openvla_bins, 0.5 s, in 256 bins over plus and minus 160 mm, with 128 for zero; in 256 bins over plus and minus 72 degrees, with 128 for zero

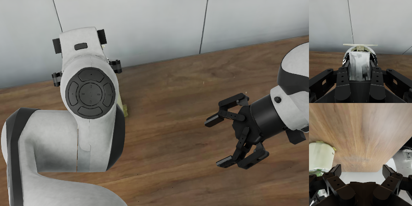R 124 83 904, -75 45 48, 20 85 -49, 85. L -142 -72 924, -17 -18 97, 97 -22 13, 36. Camera 1006, 0 -50 -87

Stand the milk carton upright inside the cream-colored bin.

128 128 128 128 128 128 255 123 131 172 117 130 127 110
